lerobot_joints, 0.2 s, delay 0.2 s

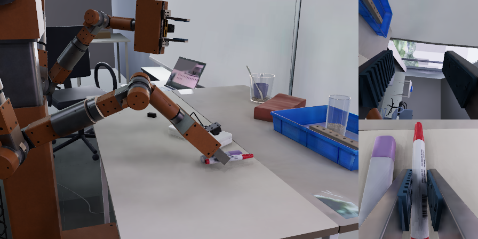R joints 100 -96 -72 -106 6 71 -19, 497 -347 31, 71 0 -71, -1 -100 -1, 13. L joints -86 -119 140 -122 11 53 -80, 482 -75 326, 71 -71 -7, 10 0 100, 50. Camera 144 -1127 401, 28 91 -30, 96 -29 0
{"right_j1.pos": 99.6, "right_j2.pos": -95.7, "right_j3.pos": -72.0, "right_j4.pos": -106.3, "right_j5.pos": 6.1, "right_j6.pos": 71.1, "right_j7.pos": -19.4, "right_grip.pos": 15, "left_j1.pos": -86.4, "left_j2.pos": -118.5, "left_j3.pos": 140.0, "left_j4.pos": -121.6, "left_j5.pos": 11.0, "left_j6.pos": 53.2, "left_j7.pos": -80.2, "left_grip.pos": 56}

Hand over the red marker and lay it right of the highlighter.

{"right_j1.pos": 99.0, "right_j2.pos": -95.6, "right_j3.pos": -71.9, "right_j4.pos": -105.6, "right_j5.pos": 6.8, "right_j6.pos": 69.8, "right_j7.pos": -19.4, "right_grip.pos": 8, "left_j1.pos": -86.4, "left_j2.pos": -118.5, "left_j3.pos": 139.9, "left_j4.pos": -121.3, "left_j5.pos": 10.7, "left_j6.pos": 53.2, "left_j7.pos": -80.3, "left_grip.pos": 57}
